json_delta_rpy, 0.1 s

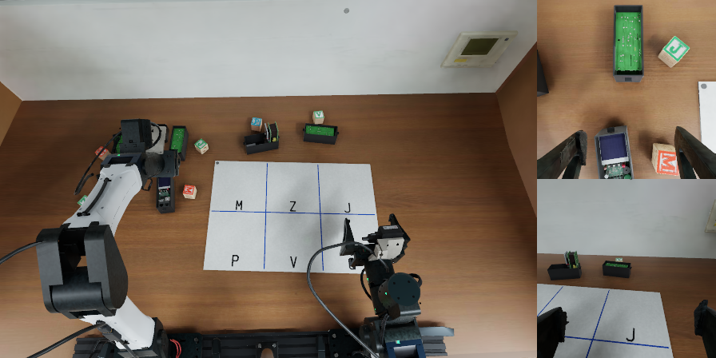R 243 -238 183, 100 5 -7, 5 -100 0, 96. L 453 257 113, 53 -1 -85, -2 -100 0, 63. Camera -6 -3 899, 45 -2 -89, -3 -100 0

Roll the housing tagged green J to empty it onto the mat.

{"left": {"position": {"x": 7.7, "y": -0.5, "z": -8.8}, "rotation": {"roll": 0.0, "pitch": 0.6, "yaw": -0.2}, "grip": 0.65}}
